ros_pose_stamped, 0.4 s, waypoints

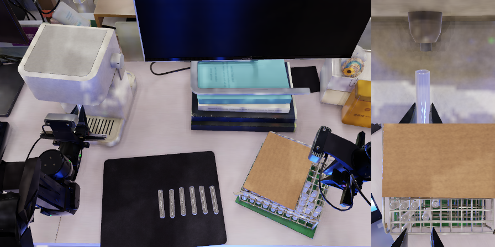R 327 -265 163, 17 41 -90, 91 -42 -2, 19. L 535 315 113, 99 -7 14, -7 -100 0, 10. Camera 3 -1 866, 54 4 -84, 2 -100 -4
right_pose: {position: {x: 0.3268, y: -0.2646, z: 0.1627}, orientation: {x: -0.822, y: -0.522, z: -0.185, w: 0.133}}
right_gripper: {position: 0.0188}
left_pose: {position: {x: 0.5345, y: 0.3154, z: 0.1130}, orientation: {x: 0.656, y: -0.021, z: 0.754, w: 0.027}}
left_gripper: {position: 0.0103}

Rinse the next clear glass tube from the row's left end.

right_pose: {position: {x: 0.3260, y: -0.2646, z: 0.1630}, orientation: {x: -0.823, y: -0.521, z: -0.185, w: 0.131}}
right_gripper: {position: 0.0181}
left_pose: {position: {x: 0.5342, y: 0.3138, z: 0.1172}, orientation: {x: 0.652, y: -0.023, z: 0.757, w: 0.030}}
left_gripper: {position: 0.0052}
